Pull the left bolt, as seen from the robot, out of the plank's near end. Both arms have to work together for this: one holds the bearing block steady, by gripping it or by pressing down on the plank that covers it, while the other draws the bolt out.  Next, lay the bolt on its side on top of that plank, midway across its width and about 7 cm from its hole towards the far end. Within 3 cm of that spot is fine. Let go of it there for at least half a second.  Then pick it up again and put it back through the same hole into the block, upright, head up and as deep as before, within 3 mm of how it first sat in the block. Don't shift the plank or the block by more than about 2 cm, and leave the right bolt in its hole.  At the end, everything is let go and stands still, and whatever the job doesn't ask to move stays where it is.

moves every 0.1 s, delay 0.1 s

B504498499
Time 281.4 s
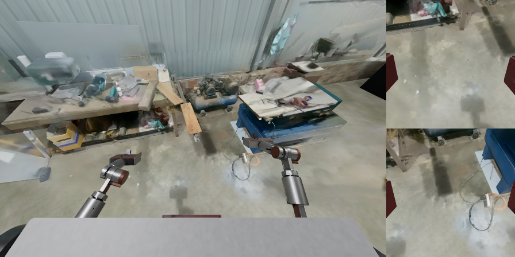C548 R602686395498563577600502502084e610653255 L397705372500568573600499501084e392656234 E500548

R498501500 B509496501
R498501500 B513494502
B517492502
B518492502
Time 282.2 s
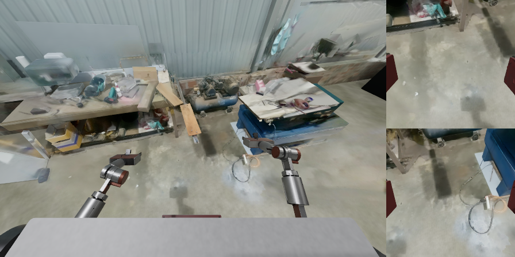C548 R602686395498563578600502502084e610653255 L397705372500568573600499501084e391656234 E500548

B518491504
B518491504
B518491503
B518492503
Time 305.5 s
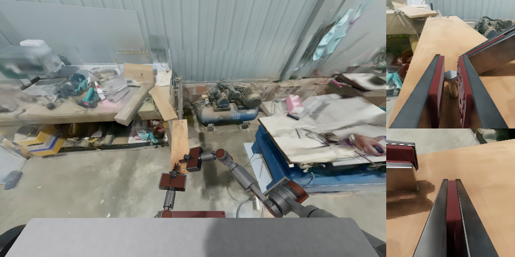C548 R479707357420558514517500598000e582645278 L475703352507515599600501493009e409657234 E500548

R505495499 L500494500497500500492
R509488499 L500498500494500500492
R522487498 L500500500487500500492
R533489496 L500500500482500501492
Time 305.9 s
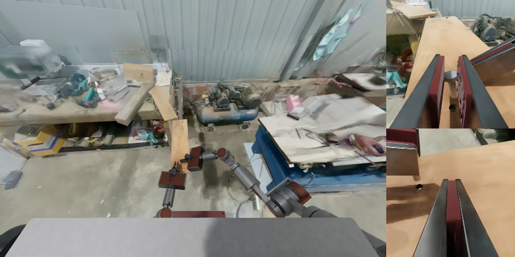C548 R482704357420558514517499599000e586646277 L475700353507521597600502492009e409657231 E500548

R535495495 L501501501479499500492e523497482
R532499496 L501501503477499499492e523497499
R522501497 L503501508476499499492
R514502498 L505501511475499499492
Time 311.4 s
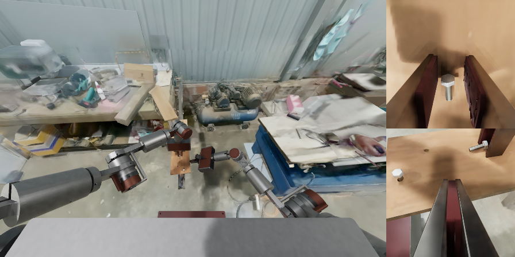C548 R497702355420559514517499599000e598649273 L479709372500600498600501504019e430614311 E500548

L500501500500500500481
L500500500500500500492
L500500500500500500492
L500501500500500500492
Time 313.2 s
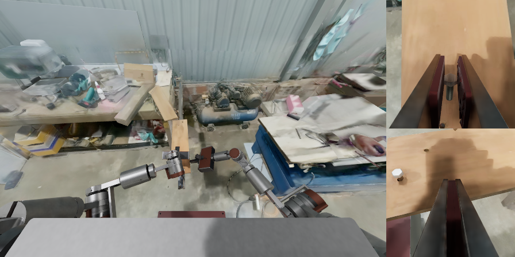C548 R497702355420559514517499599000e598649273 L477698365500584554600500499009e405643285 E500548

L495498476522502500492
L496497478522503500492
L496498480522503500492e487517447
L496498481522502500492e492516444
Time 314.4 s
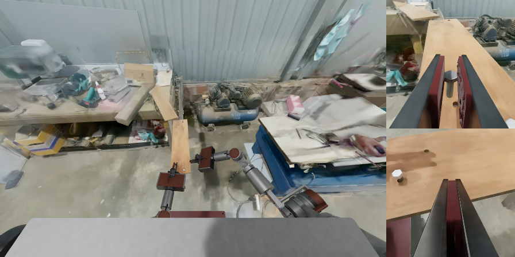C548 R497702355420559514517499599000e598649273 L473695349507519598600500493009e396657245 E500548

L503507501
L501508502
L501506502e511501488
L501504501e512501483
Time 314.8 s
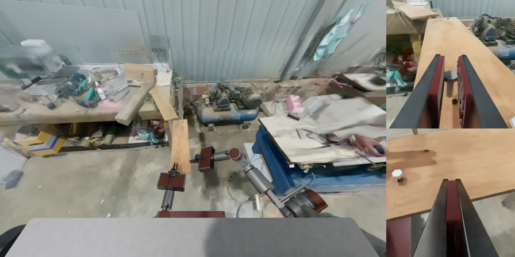C548 R497702355420559514517499599000e598649273 L474698350507519598600501492009e399658241 E500548

L501503498
hold
hold
hold
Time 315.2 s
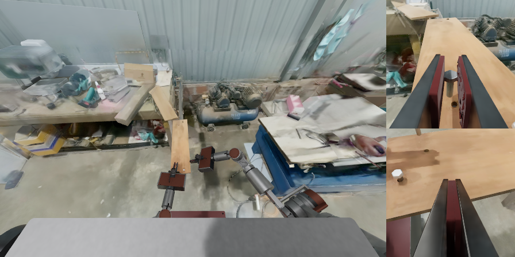C548 R497702355420559514517499599000e598649273 L474698350508518598600501492009e401658238 E500548

L503503502
L505505504
L504507503
L501509501e509500497
L500507501e508500494
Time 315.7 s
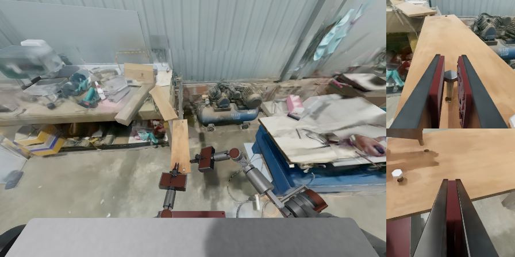C548 R497702355420559514517499599000e598649273 L476700351508519598600501492009e403658239 E500548

L500504500
hold
hold
hold
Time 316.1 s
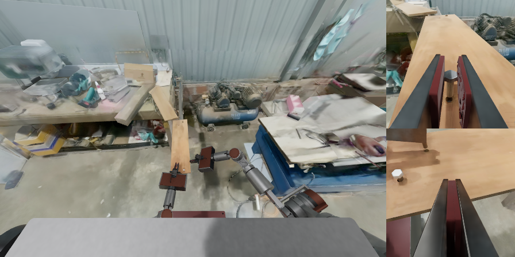C548 R497702355420559514517499599000e598649273 L476702352508518598600501492009e405658238 E500548

hold
L500500502
L499501503
L499501502
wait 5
L500501500
L499502501
L499503501
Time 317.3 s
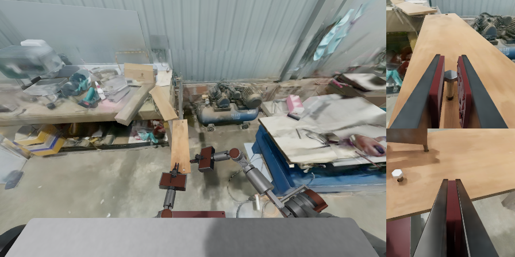C548 R497702355420559514517499599000e598649273 L475702352508519598600501492009e405658238 E500548

L500504500
L500504500
L500503500
hold
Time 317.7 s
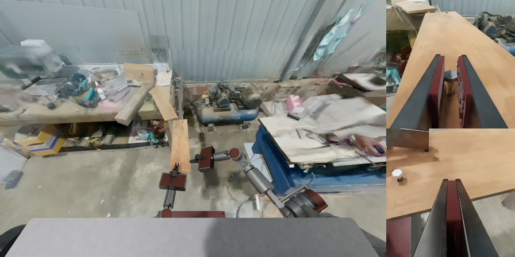C548 R497702355420559514517499599000e598649273 L475704352508519598600501492009e405658239 E500548

hold
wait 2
L500502500
L500504500
L500504500
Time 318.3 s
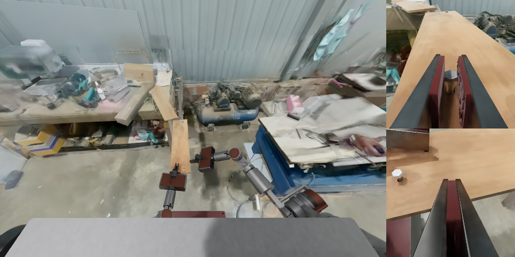C548 R497702355420559514517499599000e598649273 L475705352508519598600501492009e405658239 E500548

L500504500
L500503500
L500502500
hold
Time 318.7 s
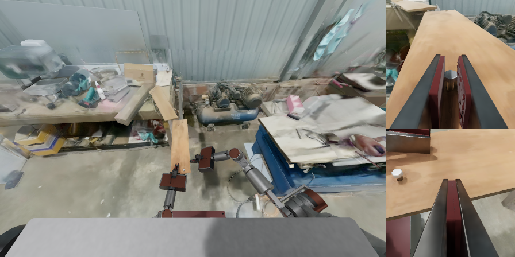C548 R497702355420559514517499599000e598649273 L475706352508519598600501492009e406658240 E500548

hold
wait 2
L500501500500499500520
L500501500500500500520
L500500500500500500513
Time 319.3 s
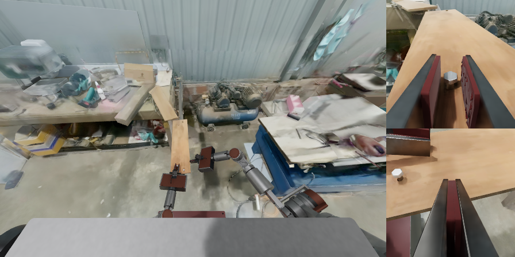C548 R497702355420559514517499599000e598649273 L476706352507519598600501492021e406658240 E500548

hold
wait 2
L500496497
L499492493
L499484485
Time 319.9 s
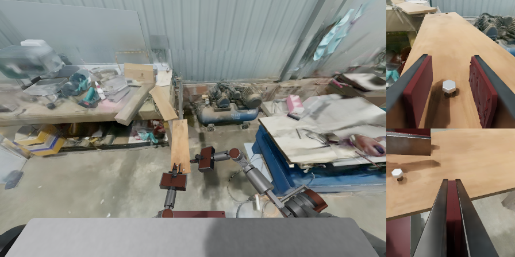C548 R497702355420559514517499599000e598649273 L476703352507518598600501493028e406658238 E500548

L498477479
L498478479
L499482481
L499489487e500499478
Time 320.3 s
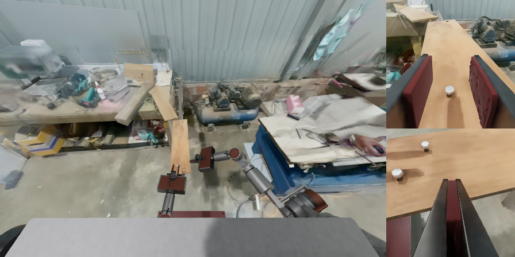C548 R497702355420559514517499599000e598649273 L475694344507518598600501493028e403658230 E500548

L499494492e502499483
L500497496
hold
hold
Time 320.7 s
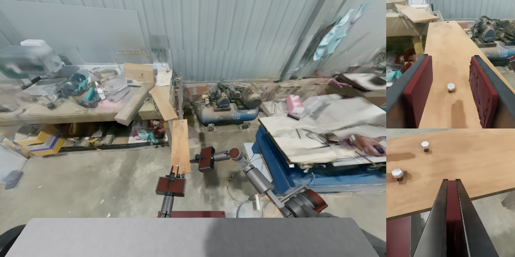C548 R497702355420559514517499599000e598649273 L474692341507518598600501493028e403657224 E500548

hold
hold
hold
hold
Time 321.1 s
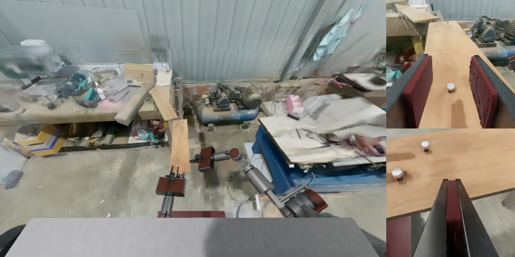C548 R497702355420559514517499599000e598649273 L475692341507519598600501493028e403657224 E500548

hold
hold
hold
hold
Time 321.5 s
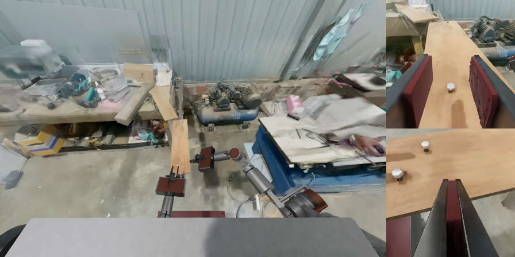C548 R497702355420559514517499599000e598649273 L475692341507519598600501493028e403657224 E500548

hold
hold
hold
hold
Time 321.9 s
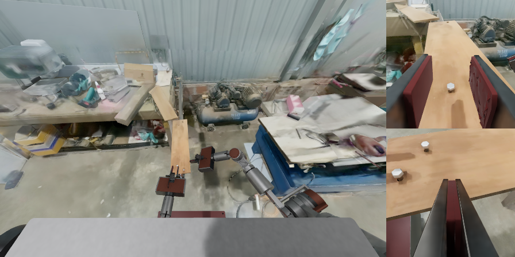C548 R497702355420559514517499599000e598649273 L475692341507519598600501493028e403657224 E500548

done
